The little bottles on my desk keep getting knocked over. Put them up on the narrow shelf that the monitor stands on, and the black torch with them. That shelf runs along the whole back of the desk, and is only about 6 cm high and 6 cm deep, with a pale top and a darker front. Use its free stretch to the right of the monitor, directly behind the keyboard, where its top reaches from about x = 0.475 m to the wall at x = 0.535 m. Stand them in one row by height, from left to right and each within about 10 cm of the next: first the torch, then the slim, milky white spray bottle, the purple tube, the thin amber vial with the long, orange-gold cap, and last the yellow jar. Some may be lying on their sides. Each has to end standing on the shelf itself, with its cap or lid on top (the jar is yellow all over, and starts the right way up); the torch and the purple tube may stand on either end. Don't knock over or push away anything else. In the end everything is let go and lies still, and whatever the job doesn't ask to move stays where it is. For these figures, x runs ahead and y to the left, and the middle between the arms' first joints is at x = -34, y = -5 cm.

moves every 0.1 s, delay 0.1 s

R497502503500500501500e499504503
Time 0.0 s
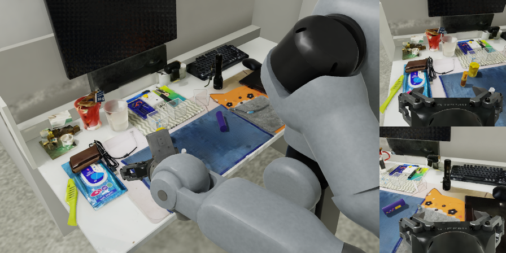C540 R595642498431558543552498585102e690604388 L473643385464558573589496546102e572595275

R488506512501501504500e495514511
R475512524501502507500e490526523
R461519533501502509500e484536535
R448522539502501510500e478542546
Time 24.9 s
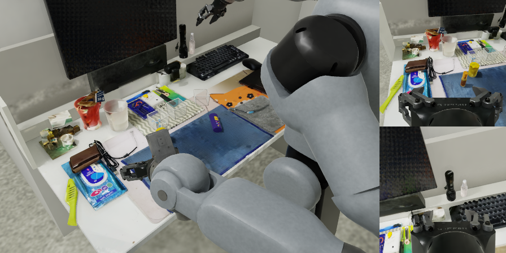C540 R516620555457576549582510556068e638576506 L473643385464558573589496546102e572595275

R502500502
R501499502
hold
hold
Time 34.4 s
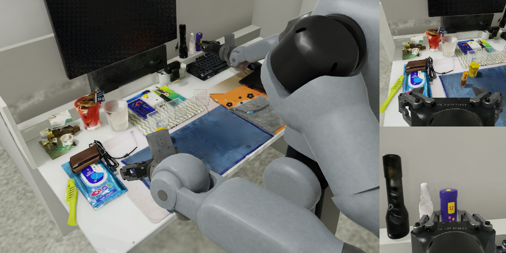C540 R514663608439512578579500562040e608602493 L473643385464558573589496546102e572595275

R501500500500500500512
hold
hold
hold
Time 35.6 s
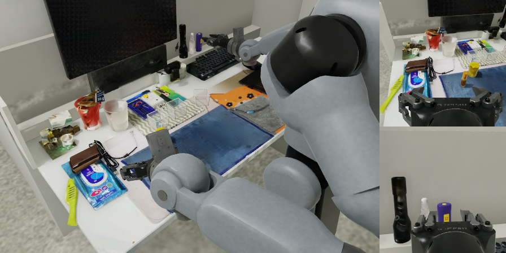C540 R524648598440512579579498561048e634590501 L473643385464558573589496546102e572595275

R507466480
R502480488
R499491495
R498499499
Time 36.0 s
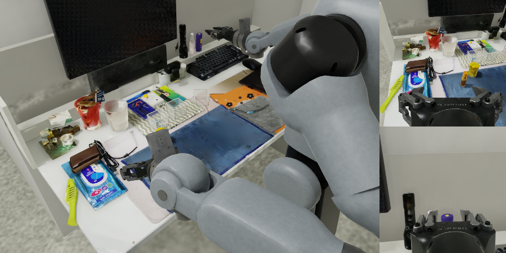C540 R525639593439512578579500562048e644585502 L473643385464558573589496546102e572595275

hold
hold
R484505484499496499500e495500501
R445519437497487497500e482503502
R399535367495474494500e464506503
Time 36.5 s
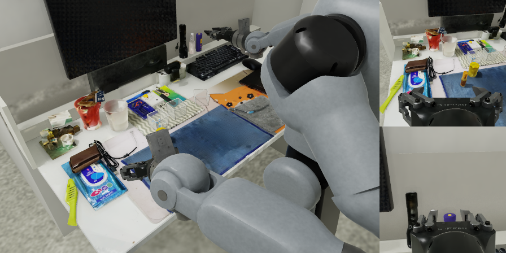C540 R513644578431515571572498570048e639585502 L473643385464558573589496546102e572595275

R422526393495480496500e472505502
R423526359495475495500e465504501
R425530306496466492500e452501500
R437524332495470495500e459503499
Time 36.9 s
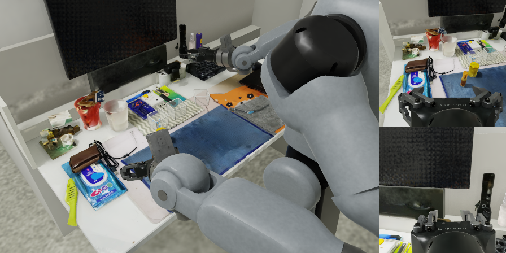C540 R484654525414525544545498589048e627587503 L473643385464558573589496546102e572595275

R467518329496470495500e459500497
R492517310499466493500e452496495
R495512339497472495500e461499494
R517507371498476495500e468497494
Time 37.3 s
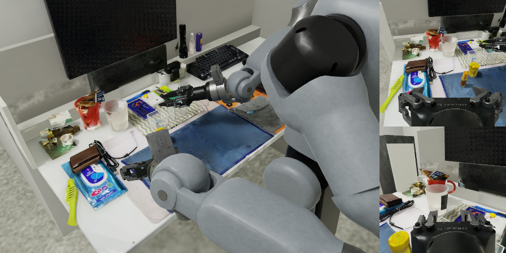C540 R477661454406533503503500600048e608587501 L473643385464558573589496546102e572595275

R527506387501478495500e469494494
R528503391499479496500e471497493
R515502455499491498500e488498497
R503501493
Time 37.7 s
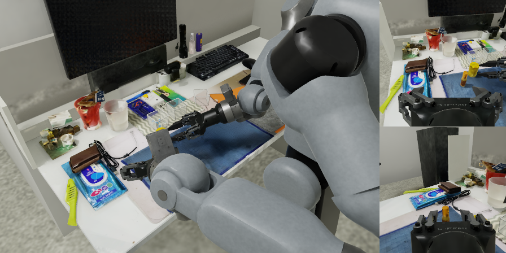C540 R485662424408537484482500598048e600586499 L473643385464558573589496546102e572595275

hold
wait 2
R496508499
R492515498
R488520498
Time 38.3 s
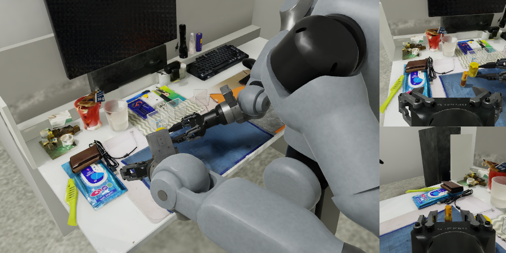C540 R483665423409537483482500598048e598588497 L473643385464558573589496546102e572595275

R486520497
R482517498
R480514498
R482510498
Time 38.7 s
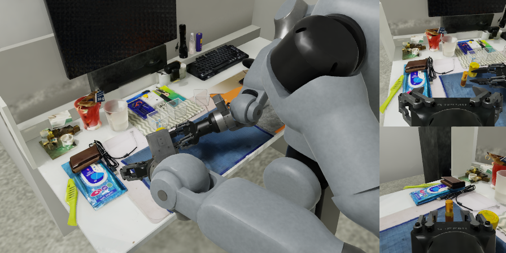C540 R477671422409537483482500598048e594592494 L473643385464558573589496546102e572595275

R486507499e499514492
R489504499e503513494
R492503501
R496502501500501500460
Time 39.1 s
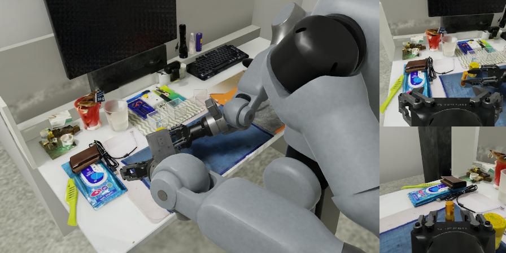C540 R473673422409537483482500598048e593595492 L473643385464558573589496546102e572595275

R498500499500500500460
R499500499500500500461
R499500500500500500481
R499500501500500500482
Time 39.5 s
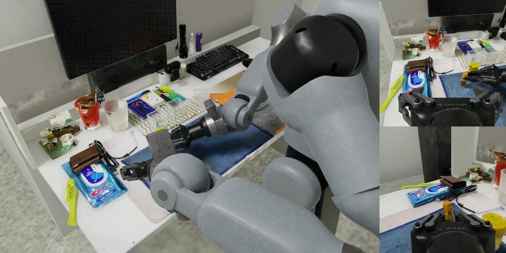C540 R473674422409537483482500598018e593595492 L473643385464558573589496546102e572595275

R499500501500500500482
R500500500500500500482
R500493500
R500487500
R500473503e509492509
R501464505e512488512
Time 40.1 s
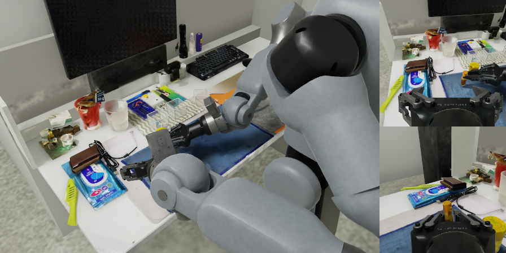C540 R473670422409538483482500598018e594593493 L473643385464558573589496546102e572595275

R501455509
R502451511
R503449516
R504449517
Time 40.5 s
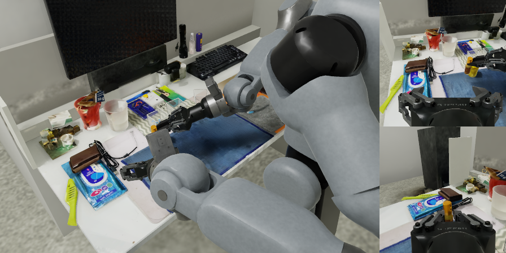C540 R474650428409538483482500598018e600584500 L473643385464558573589496546102e572595275

R504457515
R504464512
R503480506
R501491502
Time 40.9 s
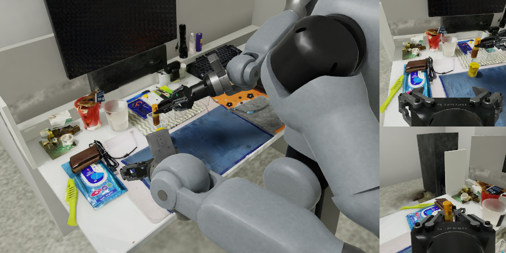C540 R475639432409537483482500598018e604577503 L473643385464558573589496546102e572595275

hold
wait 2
R497501514501503499490e503500501
R489506555502510497490e512499503
R483509613504520495490e526498506
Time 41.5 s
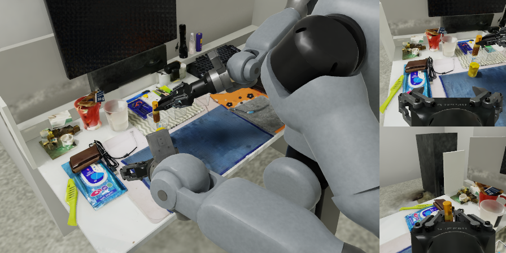C540 R473640445409541492490499600018e609576505 L473643385464558573589496546102e572595275

R490510670505529492490e539498508
R497504617503520495490e527498505
R514501637501524495490e531497504
R542501677497532491490e542496504
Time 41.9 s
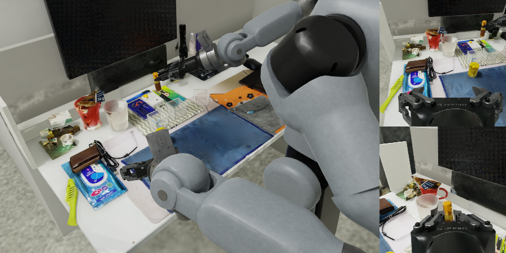C540 R475644500416550521523497597018e621575506 L473643385464558573589496546102e572595275

R537496652500527495490e535496503
R557490644498526496490e535496501
R587491652491530495490e541495498
R576486632496526498490e535494499
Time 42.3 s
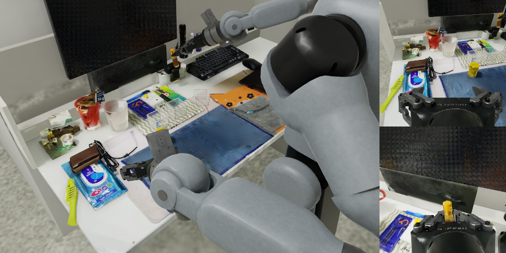C540 R496642554432558545555499584018e632574507 L473643385464558573589496546102e572595275

R581484608496523500490e531495497
R588487592491522500490e530496496
R577485582496520500490e525495496
R560488555497514501490e518496497
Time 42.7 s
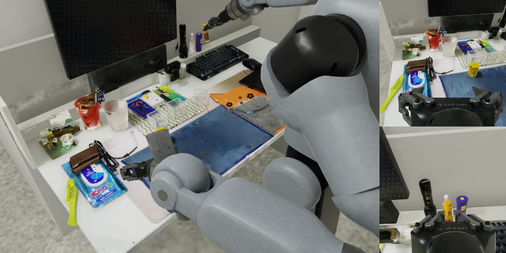C540 R529635594449562559578504563018e645572506 L473643385464558573589496546102e572595275

R536495528496508502490e511498498
R531493527498507501490e509498498
R509499508
R497500499
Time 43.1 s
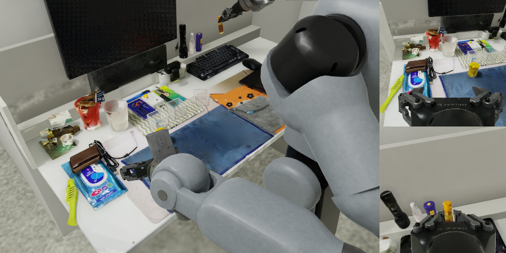C540 R538634601452564560582508557018e649571505 L473643385464558573589496546102e572595275

hold
hold
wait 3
R494502507
R488505514
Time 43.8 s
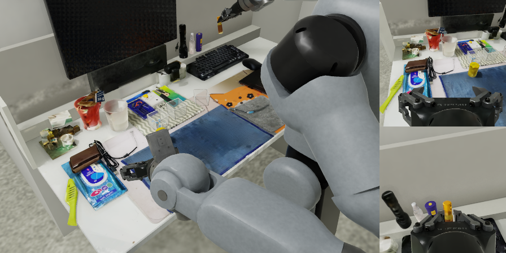C540 R536634602452564560582508557018e645571505 L473643385464558573589496546102e572595275

R485507518
R486510520
R488514519
R488516518e470499503
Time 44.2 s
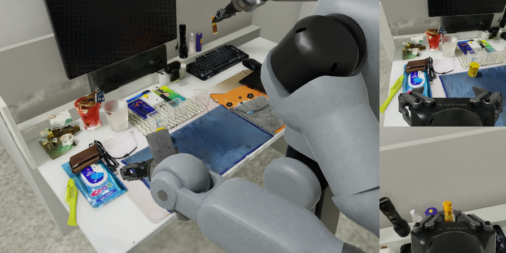C540 R530638608451564560581508558018e637573507 L473643385464558573589496546102e572595275

R490518517e471499502
R492519517
R494522514
R495525511
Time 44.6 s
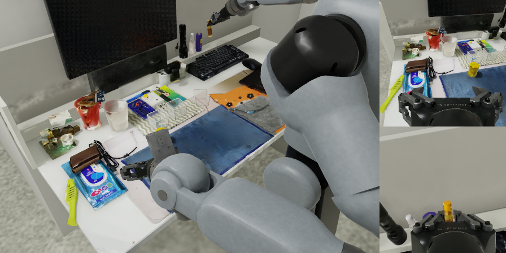C540 R525645614451563560581509558018e625574507 L473643385464558573589496546102e572595275

R498528508
R499528507
R501526505
R501524504
